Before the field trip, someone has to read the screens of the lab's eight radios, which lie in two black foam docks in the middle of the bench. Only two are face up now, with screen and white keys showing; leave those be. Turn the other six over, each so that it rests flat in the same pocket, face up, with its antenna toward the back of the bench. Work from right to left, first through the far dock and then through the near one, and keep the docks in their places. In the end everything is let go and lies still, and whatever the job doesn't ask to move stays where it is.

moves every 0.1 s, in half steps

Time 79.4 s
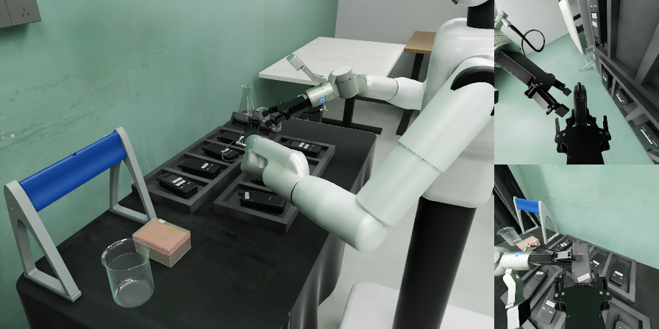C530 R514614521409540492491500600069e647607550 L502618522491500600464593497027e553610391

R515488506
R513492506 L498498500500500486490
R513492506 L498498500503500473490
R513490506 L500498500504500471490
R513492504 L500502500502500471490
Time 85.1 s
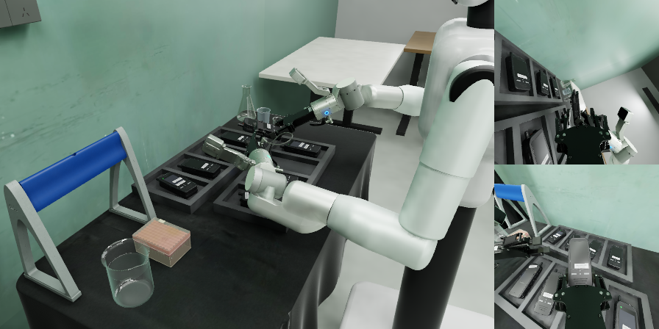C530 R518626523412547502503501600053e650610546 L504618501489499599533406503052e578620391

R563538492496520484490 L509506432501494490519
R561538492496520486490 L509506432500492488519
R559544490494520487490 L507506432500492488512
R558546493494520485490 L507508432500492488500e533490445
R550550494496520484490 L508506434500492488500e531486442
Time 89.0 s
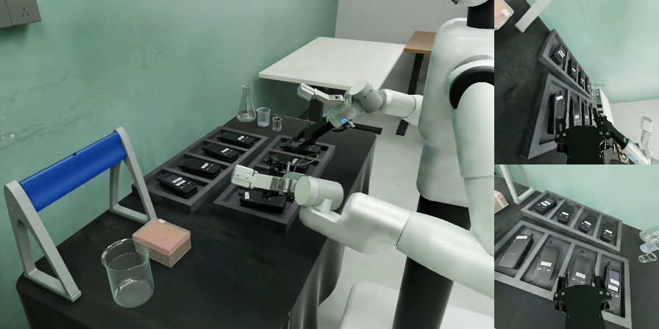C530 R536636520428567519509481598053e652616537 L511632465461538584518414547065e602613364

R469440508525466503500 L510526515466498515500
R466444504522466501500 L510524515468498514500
R466446504522466501500 L510522515468498514500
R465446507522466501500e456404584 L510522515468498514500
R465446507522466501500e458394580 L510522517468498514500
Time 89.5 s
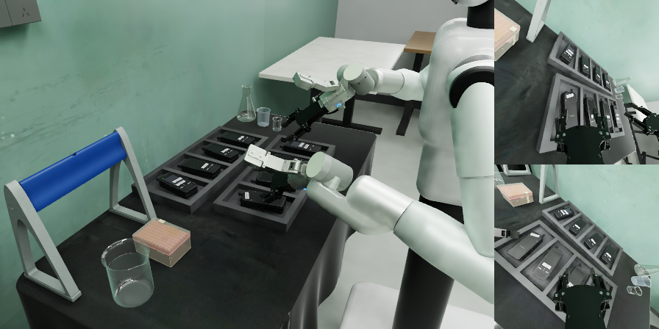C530 R529624519424565507478465591053e642598557 L513640467452557567526436572065e600614367

R461444511524468501500 L510522517468498514500
R461446509524468501500 L510520517468498514500
R461448507522466501500 L510518515468498514500
R461446507522466501500e470404532 L510516515468500514500
R461446509522468501500 L508514513467500512500
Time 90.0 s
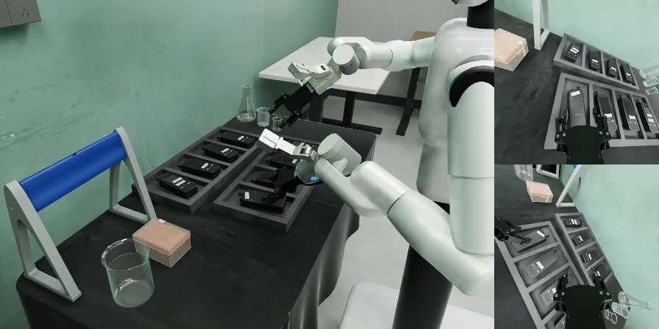C530 R520613519425566494451450572053e634577567 L515645468443568546530465589065e596618373

R463448509520472501500 L506512511469498512500
R475464507512482502500 L504506512481498509500
R480470503510484503500 L506506511485500506500
R482476498510482501500 L502508504483500506500
R480474501510484501500 L503506506483500506500
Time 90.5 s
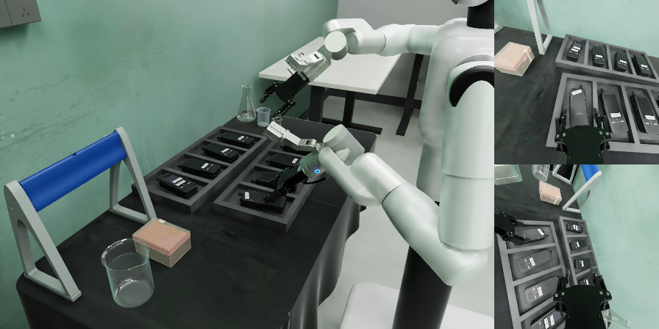C530 R515606519426566488440443556053e630566569 L515647469437571532531485594065e594620381

R484478500508488501500 L501506506487498506500
R488484500506492501500 L501504506491500505500
R490486497506492499500 L502506504490500503500
R490486497506488499500 L502506502488500504500e522506529
R488482498506488501500 L503506506489500506500e529506535
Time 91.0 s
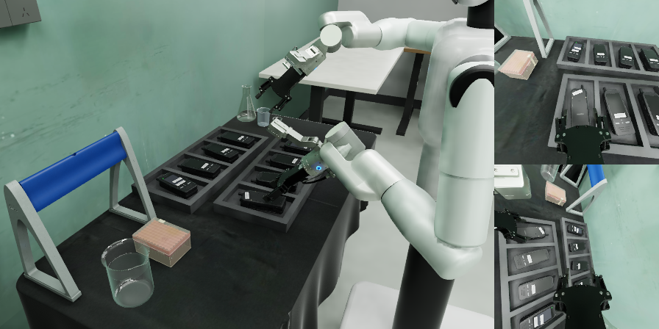C530 R512602519428568485435441547053e628561569 L515648470433570525531496595065e595621385

R490484499506490501500 L505510505490498503500
R494490497504492501500 L504508503494498501500
R496494499 L502504504
hold
hold
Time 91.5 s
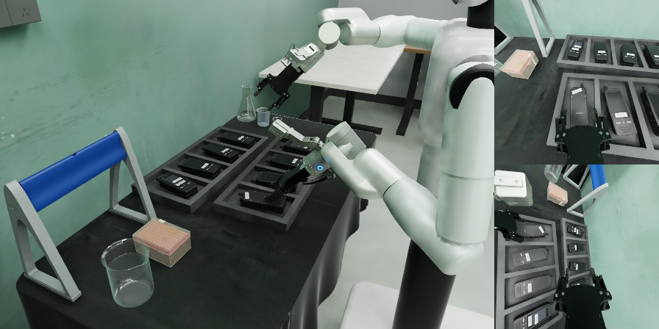C530 R511601519428568484433439543053e627559569 L516649470433571522530499595065e597622388

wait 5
L492516501
L486532502
L486534500
L488528500
L490520501
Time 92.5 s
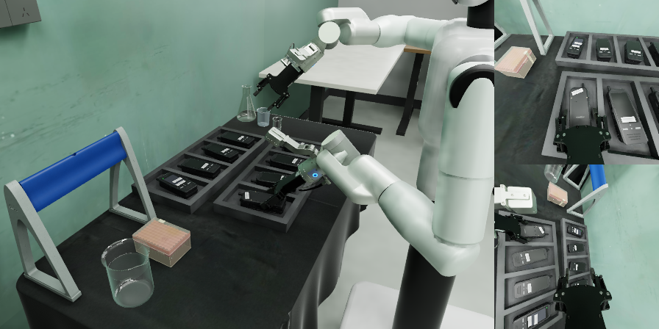C530 R511601519428567483433439543053e627559569 L513655471433571521530499595065e595622388

L494516501e505500505
L496508501498502500476e509500505
L502504500500500500476
L500502498500500500485
L502502500500500500488
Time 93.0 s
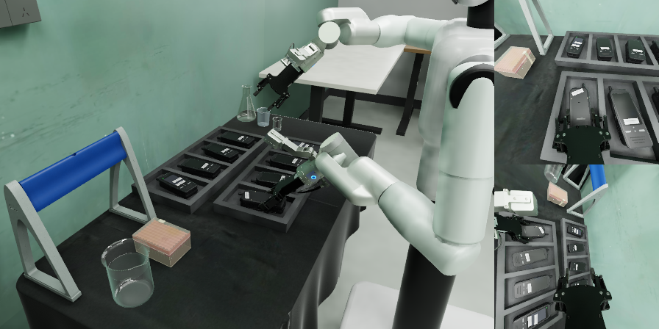C530 R511601519428567483433439543053e627559569 L512656471432570521530500595054e596622389

R493506495506492503500 L502476500500500498488
R489510489511482509500 L500448500500500498488
R486512488516476512500 L493426509506502501490
R489512491516474512500 L488420516510504503490
R493510495511484509500 L487442510508502503490
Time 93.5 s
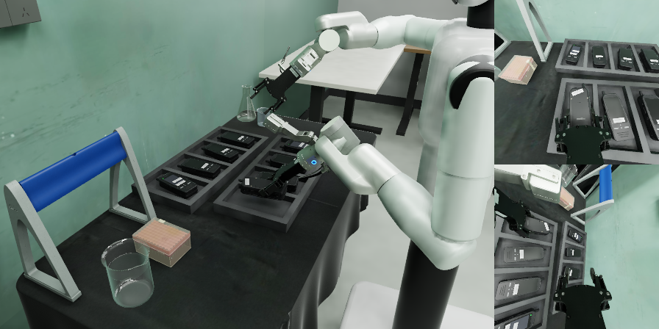C530 R508602516426563478433430524053e626559569 L512644473433570524532498595054e596622392

R492510497511484509500 L480446519512504502490
R489508491514476512500 L476444531516508502490
R491510495511484509500 L477448525514506502490
R489508495511484511500 L476454529514508502490
R489508489516476514500 L469452540518510502490e445496497
